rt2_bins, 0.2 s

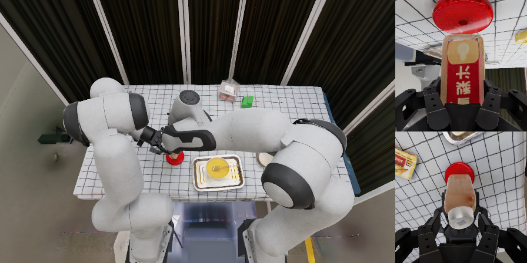R 362 181 214, 8 28 -96, -95 31 2, 57. L 361 190 115, -28 -89 -37, 95 -30 0, 55. Camera -158 36 1120, 52 3 -85, 6 -100 0

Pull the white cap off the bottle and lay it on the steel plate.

0 128 129 128 128 128 128 208 128 128 128 128 128 128 208
